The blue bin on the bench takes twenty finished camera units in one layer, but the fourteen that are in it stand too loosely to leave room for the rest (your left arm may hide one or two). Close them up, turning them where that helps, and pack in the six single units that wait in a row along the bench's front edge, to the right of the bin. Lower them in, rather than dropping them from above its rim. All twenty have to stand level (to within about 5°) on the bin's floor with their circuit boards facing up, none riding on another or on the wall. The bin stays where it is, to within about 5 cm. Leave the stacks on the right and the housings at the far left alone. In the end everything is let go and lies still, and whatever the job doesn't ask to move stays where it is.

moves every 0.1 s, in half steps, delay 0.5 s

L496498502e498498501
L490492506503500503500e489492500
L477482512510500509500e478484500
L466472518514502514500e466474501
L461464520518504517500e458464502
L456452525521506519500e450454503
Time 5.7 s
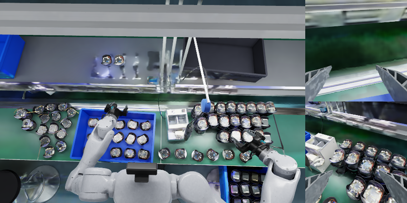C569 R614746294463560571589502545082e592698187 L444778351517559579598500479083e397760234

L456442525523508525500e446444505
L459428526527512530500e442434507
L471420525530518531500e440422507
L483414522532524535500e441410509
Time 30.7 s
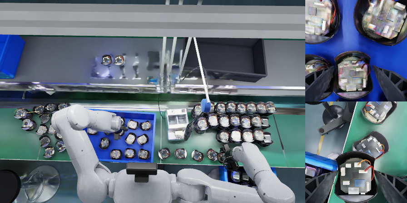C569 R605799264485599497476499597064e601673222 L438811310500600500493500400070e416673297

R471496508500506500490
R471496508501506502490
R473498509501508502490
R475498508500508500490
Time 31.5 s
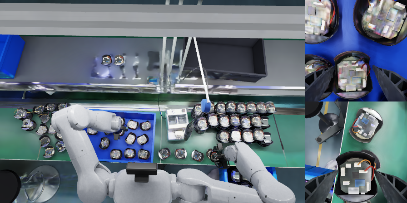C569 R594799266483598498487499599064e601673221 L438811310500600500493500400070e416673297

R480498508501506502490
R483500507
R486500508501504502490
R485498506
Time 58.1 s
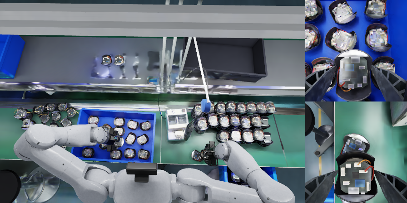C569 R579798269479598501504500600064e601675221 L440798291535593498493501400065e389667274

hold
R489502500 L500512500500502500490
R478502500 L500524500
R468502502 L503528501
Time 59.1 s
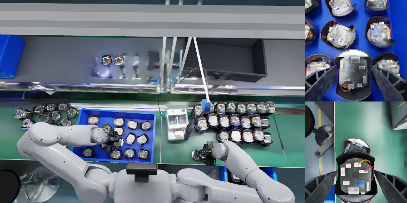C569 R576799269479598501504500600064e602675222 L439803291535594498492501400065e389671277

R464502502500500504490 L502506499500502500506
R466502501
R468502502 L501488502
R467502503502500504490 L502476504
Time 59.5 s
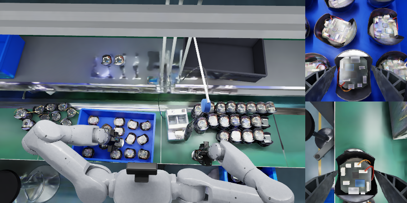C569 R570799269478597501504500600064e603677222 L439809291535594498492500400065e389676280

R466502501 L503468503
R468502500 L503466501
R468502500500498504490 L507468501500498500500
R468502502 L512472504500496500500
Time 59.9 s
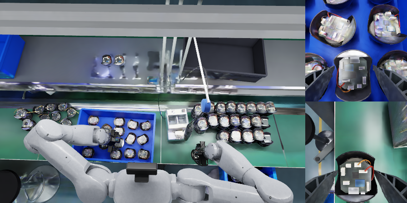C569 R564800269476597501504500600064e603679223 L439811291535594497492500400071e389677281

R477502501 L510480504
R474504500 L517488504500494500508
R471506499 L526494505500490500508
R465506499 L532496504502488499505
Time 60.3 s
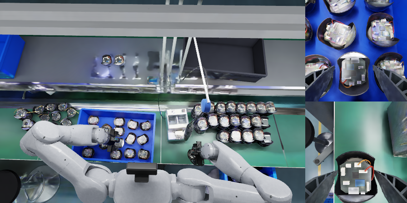C569 R559800270475597501504500600064e604682224 L439805291536593497492500400071e389673278

R466506501 L533498502500490500500
R468506502 L530498500499490498500
R468510502500500500490 L531498502499490498500
R468512500501500497490 L530498500500490500500
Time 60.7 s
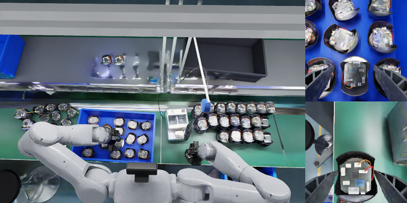C569 R554801270474597501504500600064e605685225 L442802292535594499497500400075e389671277

R465510499 L533498502500490500500
R465510499499498498490 L532498500500490500500
R468512502 L532498500500490500500
R464510502 L532498500499492498500
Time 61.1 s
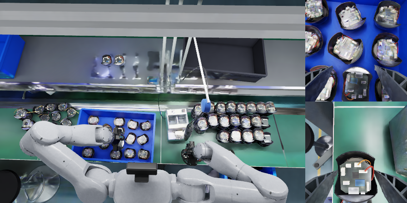C569 R549802270474597501504500600064e606689227 L448802293536593502505500400078e389672279

R467510498500500500490 L533498502499492498500
R467512498499500498490 L531498502498490501500
R465512499 L532498500498490501500
R465512499499498498490 L534498499500490500500
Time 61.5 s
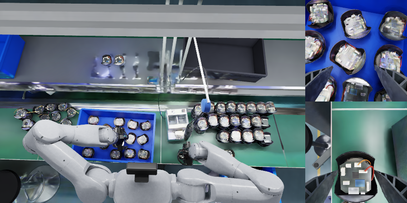C569 R544804270477597501504500600064e607696229 L453801294535593506514501401078e390675281

R468512500 L534498499500490500500
R463510500 L532498500499492498500
R470512500500500500490 L532498500499492498500
R474512500 L530500500500490500500
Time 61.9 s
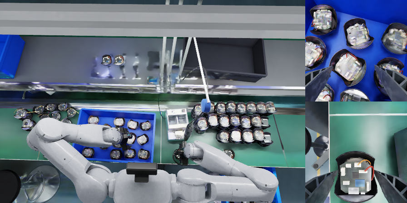C569 R539807271479598501504500600064e607704232 L459801295535593508521500402078e391677283

R475512497 L530498499500492500500
R478510498 L527498497498494501500
R482508499 L523498499500494500500
R489506500500500500517 L520500501500494500500
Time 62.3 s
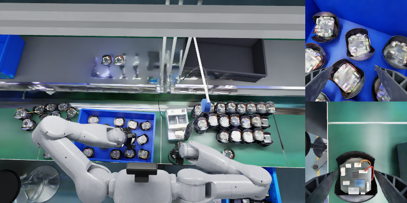C569 R533809271481598501504500600064e607712235 L465801295534593511529500404078e393680286

R496504500500500500517 L519500499
R499502498500500500512 L520498501500496500500
L516498502500494500500
L517498499
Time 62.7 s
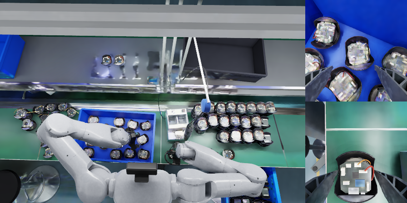C569 R529811271481598501504500600064e605718237 L470801296533593513536500407078e396682290

L515498500499496498500e523492514
L514498503e525488513
R504498500 L508500503503498501500
R507498501499500503500 L508498503
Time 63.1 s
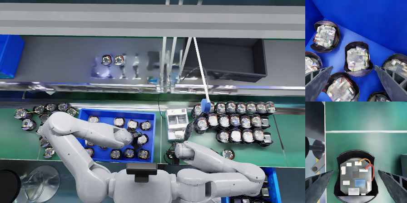C569 R528811271481598501504500600079e605719237 L473801296532594514540500408078e398684292

R509496501 L511498500500498500500
R512496502501500502500 L511498500
R511496500 L511500500500498500500e521492509
R511496500501500502500 L509500501e524488510
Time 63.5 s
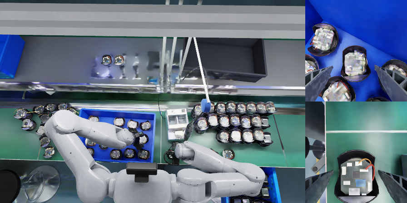C569 R528811271481598501504500600079e605719237 L476801296533593515542500409078e402683294

R508496499 L507498501500498500500
R510494498499500503500 L506498504
R508494499500500504500 L509498505502496499500
R509496501 L508498503
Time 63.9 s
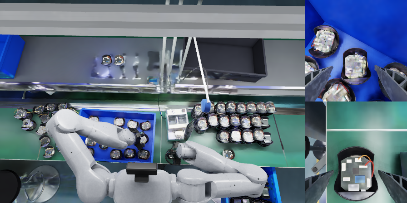C569 R530811271479598501504500600079e606716236 L478801296532593516544500410078e403683295

R506498500 L506498500e515492505
L504498498e515490505
hold
hold
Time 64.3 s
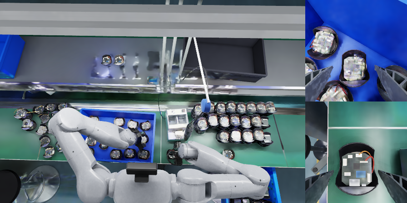C569 R531810271477597501503500600079e607713235 L479801297532593517546500411078e406682296

hold
hold
R511496500500500504500 L502510499
R522492500500500506500 L501522497500502500500
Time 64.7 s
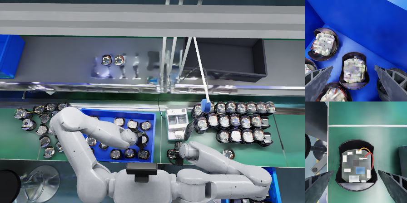C569 R532810271476597501504500600079e607711234 L480801297532593517547500412078e408682297

R538492502500502504500 L499530498
R537492500500502504500 L497532499499502503500e528510515
R539492501502502504500 L497532499e533506517
R537490500500500504500 L497532499
R538492497500500504500 L497532497500502500500
R535492501500502504500 L499528498
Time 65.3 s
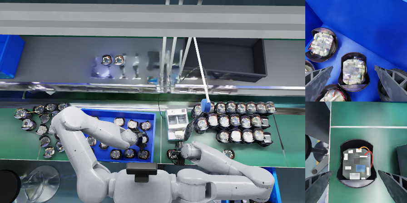C569 R533808270472596501503500600079e607706233 L480803297532593517546500411078e409683298

R537494500 L497518497498502501472e530498509
R537494500 L499508498498502501472e531486507
R536494498 L497502503501502502483
R534494499 L498500505502500499487
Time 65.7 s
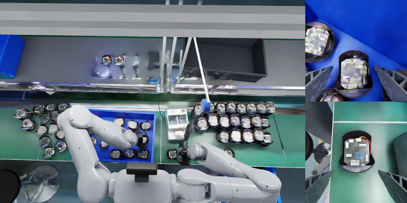C569 R539806270467594501503500600079e607698230 L480808297532593517545501411078e414685300

R535494501 L502500504502514499487
R535494501 L505500502500530500487e536474503
R535494501 L506500504501536502490e545468503
R534494499 L505498507503538501490
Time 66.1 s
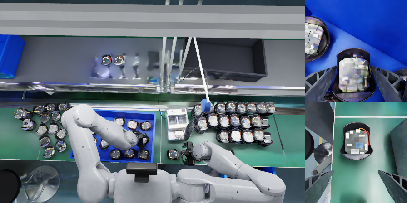C569 R545804270465594501503500600079e607691228 L480811296532593515544500410064e418685302

R534496499 L505498507503538501490
R536496498 L503500507503536501490
R536496498 L505500502503534501490
R536498498 L507500497503534501490
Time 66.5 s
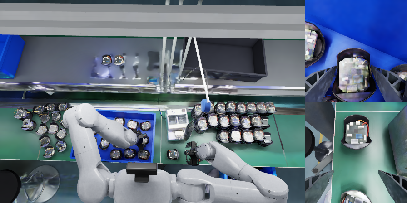C569 R550803270465594501503500600079e606686227 L481811295535593510531499405064e421683302

R532498498501500497500 L507498486501520502490
R530498499502500495500 L502500480
R530500499504500494500 L503500471
R525500498 L505500474e515498500
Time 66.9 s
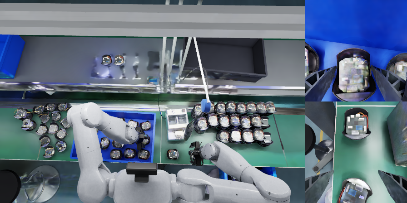C569 R556802270465594501503500600079e605683225 L482811295536593501504500400064e427679302

R529500497 L501500471e515498500
R533500497503500497500 L495500472
R537502496504500494500 L493500473
R534502494502500495500 L495500483
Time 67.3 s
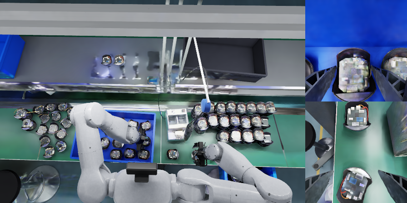C569 R561801269466594502503499600079e604680224 L483811292535594498493500400064e431678302

R535502496502500495500 L499502492
R535502496 L501502508
R534500494502500495500 L502502516
R535500496 L503500527
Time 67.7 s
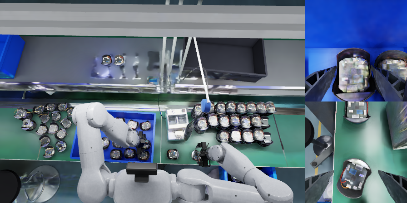C569 R566801269468595504503497600079e603677223 L483811287535594498493500400064e432678302

R534500494503500497500e497496488 L504500531
R537502496503498497500 L506500534e512492497
R536500498503500497500 L506500534e513494499
R536500498504500494500 L504500535
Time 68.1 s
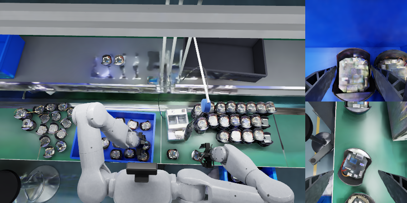C569 R572801268470595506503495600079e602675222 L483811286535594497492500400064e432678302

R535502496502500495500 L503500533
R531500496503500497500 L504500531
R533500497 L502500532
R534500494502500495500 L498500533
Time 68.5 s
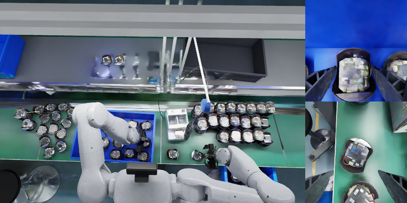C569 R578801267471596507502493600079e601674221 L484811291535593497492499400064e433677302

R537502496502500495500 L497498534
R534502494502500495500 L495498535
R535500496 L496500536
R533500495503500497500 L495500535
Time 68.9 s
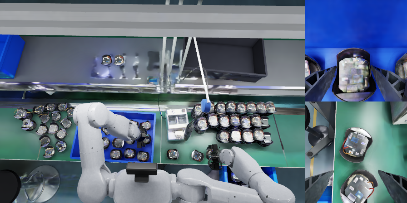C569 R584801267473596510501490600079e601673220 L484811297535594497492499400064e434677302

R535500496505498496500 L498500522
R534500494504498494500 L499500509
R533500497502500495500 L503502501
R533500497502500495500 L504504498
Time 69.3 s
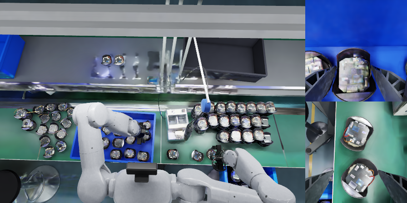C569 R590801266476596511501489599079e600672220 L484811303535594497492499400064e433677302

R534502499 L504502498501500497514
R534500499503500497500 L504502500501500497506
R535500501 Le513498499
R535502501 L500500506e513496499
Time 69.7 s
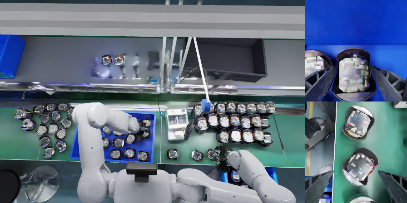C569 R596801266478597514500486599079e600671220 L483811306535594497492500400064e433677302

R533502502503500497500 L498500505
R530502500 L498500505
R517502499 L500500504
R518502501
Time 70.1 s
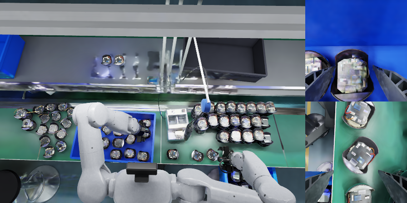C569 R602801265480597515499484599079e600671219 L484811305536593497492500400070e433677302

R520502501501498497500
R524502501
R520502501501500497500
R520502501e501508491
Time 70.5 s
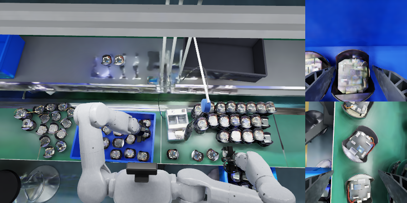C569 R607801266481597517499483599079e600672220 L484811306536593497492500400069e435677302

R518500501501500497500e501508491
R517500504
R513502501504500498500
R513502501
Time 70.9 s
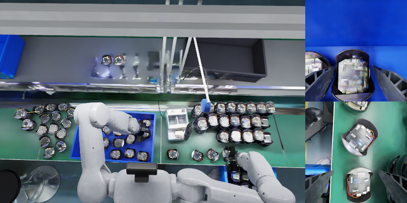C569 R611801266482597517498482598079e600673220 L484811306536593497492500400069e435677302

R511502500
R512502502
R511502500501498497500
R511500500 Le511496500
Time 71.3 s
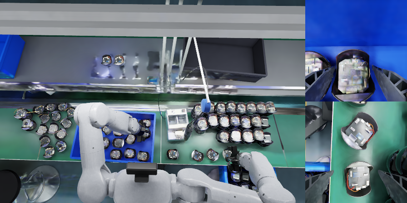C569 R614801266484597518498481598079e601674219 L484811306536593497492500400068e435677302

R511500500 Le511496500
R513500501
R513502501
R512502502
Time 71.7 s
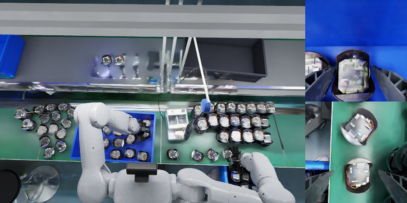C569 R616801266484597519498480598079e601674219 L484811306536593497492500400068e435677302

R512500502501500497500
R510500502
R506500500
R506502498
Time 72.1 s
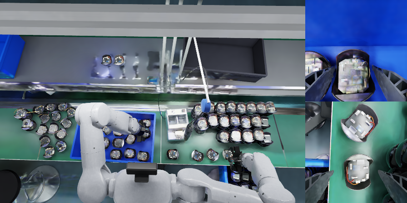C569 R618801266485597520497480598079e601674219 L484811306536593497492500400068e436676302

R504502498
hold
hold
hold
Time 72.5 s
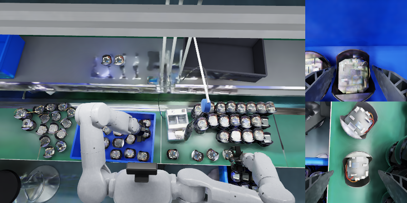C569 R619801267485597520497479598079e601675219 L484811306536593497492500400068e436676302

L500476500
L500450500
L501412497498500501512
L505388491498502501512
L508376492499502498507
L508376488
L517406482
L524436475
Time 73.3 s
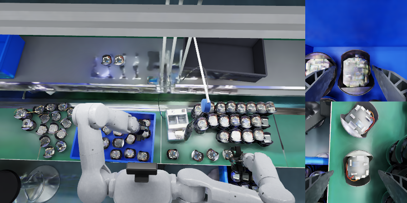C569 R620801266486597520497479598079e601675219 L483804307536593498493501400071e435670299

L527466465
L527478465
L537492452498500501500
L549498441
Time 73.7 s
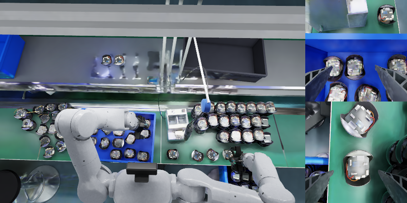C569 R620801266486597520497479598079e601675219 L484782306536593498493500400080e430654287

L551500434
L551502436496502502500
L553504435
L552506431
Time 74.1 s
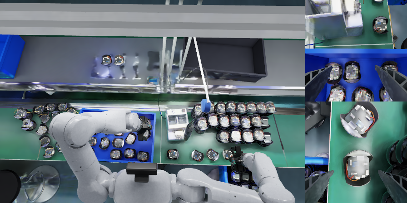C569 R620801266486597520497479598079e601675219 L490774302536593499494501400080e430648282

L549516436496502500500
L548526439
L546542444
L547550452
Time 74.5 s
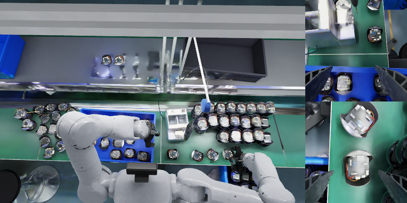C569 R620801266486597520497479598079e601675219 L500774293536593500497502400080e437647282

L543554456
L543554456
L542556459496502502500
L538552461e539566532
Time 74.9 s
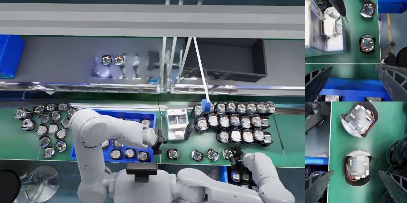C569 R620801266486597520497479598079e601675219 L510777284536593501498502400080e446650284

L524534469e511554532
L519528468
L522528474
L519528473e507546521
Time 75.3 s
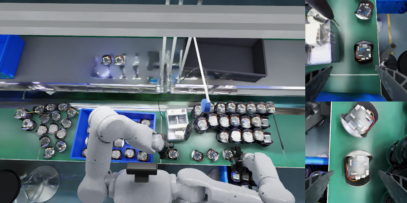C569 R620801266486597520497479598079e601675219 L519787279536593501497502400080e457659289

L514522477e495548526
L513516475
L511512478496500500500
L509512481e497530514
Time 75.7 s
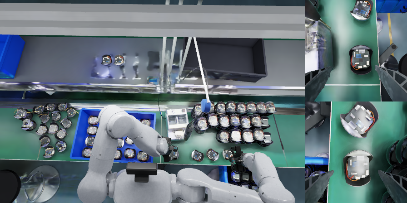C569 R620801266486597520497479598079e601675219 L524794276536593501497502400080e462668294

L509512481e493532516
L509510479
L508510482
L506506482
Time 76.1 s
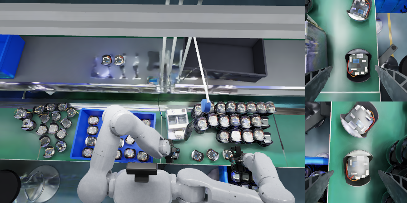C569 R620801266486597520497479598079e601675219 L527798274535593501497502400080e463675297

L503504486
L499502487e494510507
L499500487e493510505
L499500487
